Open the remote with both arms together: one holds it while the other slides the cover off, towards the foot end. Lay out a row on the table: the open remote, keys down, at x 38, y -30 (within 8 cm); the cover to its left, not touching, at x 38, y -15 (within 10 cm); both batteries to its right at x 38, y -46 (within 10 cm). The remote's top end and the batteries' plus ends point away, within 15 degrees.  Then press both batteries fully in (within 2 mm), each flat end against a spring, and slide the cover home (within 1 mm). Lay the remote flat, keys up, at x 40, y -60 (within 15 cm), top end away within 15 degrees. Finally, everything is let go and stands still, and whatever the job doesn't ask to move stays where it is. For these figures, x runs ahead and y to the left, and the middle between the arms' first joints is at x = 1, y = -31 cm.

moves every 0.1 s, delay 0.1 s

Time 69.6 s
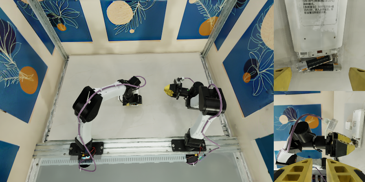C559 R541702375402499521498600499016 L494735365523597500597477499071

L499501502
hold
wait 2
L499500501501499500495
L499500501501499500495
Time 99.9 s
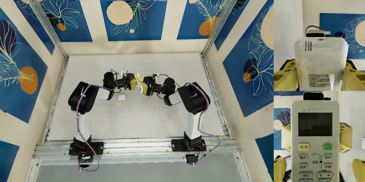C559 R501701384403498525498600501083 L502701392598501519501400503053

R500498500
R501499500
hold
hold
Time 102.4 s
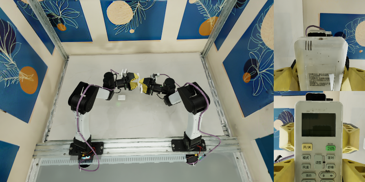C559 R501701384403497525497600501054 L501703392598503519502400506069

R501497500 L457545476468500521500
R501496500 L463529474480502528500
R501496500 L471519471491506532500
R501497500 L476515474498510537500
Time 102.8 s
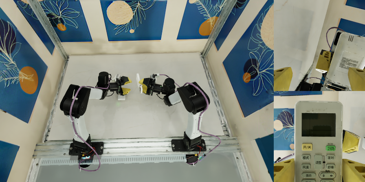C559 R501701384403497525497600501054 L489713388595526519520406529069

R501497500 L475514479503511541500
R501497500 L472517480503512544500
R501497500 L469519477501513546500
R501497500 L468521475498513547500
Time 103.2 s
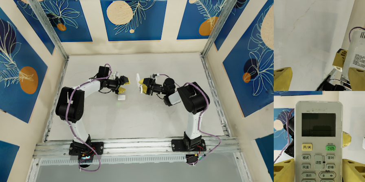C559 R501701384403497525497600501054 L483714388582556516553417520069

R500498500 L469520473496512547500
L468522474493511546500
L466525474491509547500
L464527475489508547500
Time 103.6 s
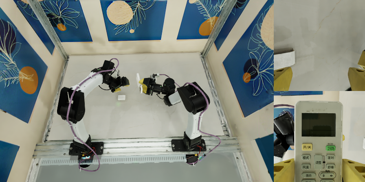C559 R501701384403497525497600501054 L477715386554583512583444510069

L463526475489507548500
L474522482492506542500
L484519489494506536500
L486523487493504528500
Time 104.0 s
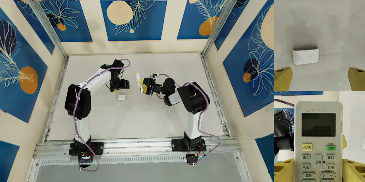C559 R501701384403497525497600501054 L474720384521597508598478504069

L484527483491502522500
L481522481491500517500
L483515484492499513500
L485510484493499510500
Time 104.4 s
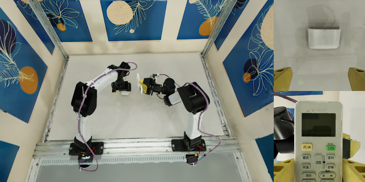C559 R501701384403497525497600501054 L474725384507600506600493501069

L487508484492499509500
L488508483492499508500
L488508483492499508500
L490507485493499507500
